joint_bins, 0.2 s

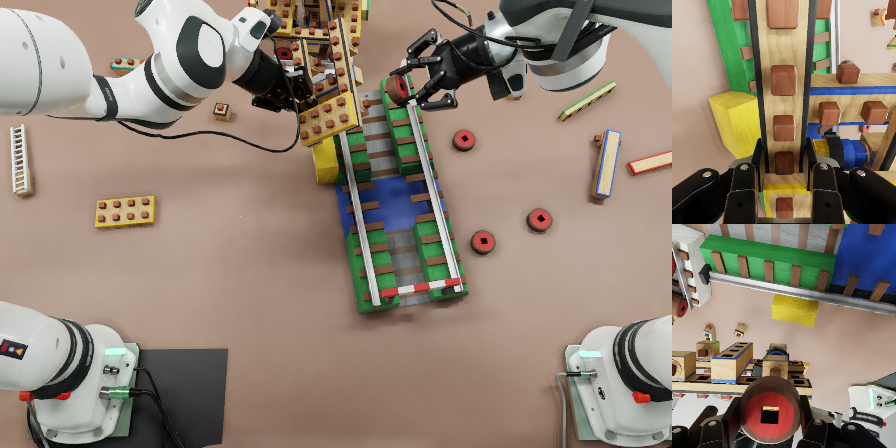R joints 17 1 16 -127 73 134 51, 450 -87 287, -2 80 -60, -95 -20 -24, 52. L joints -15 13 -23 -123 -52 148 6, 473 87 196, 0 -62 -79, 0 -79 62, 32. Camera -93 19 1035, 35 1 -94, 0 -100 -1

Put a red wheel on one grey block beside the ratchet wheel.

130 132 130 130 130 132 127 34 128 128 128 128 128 128 128 1
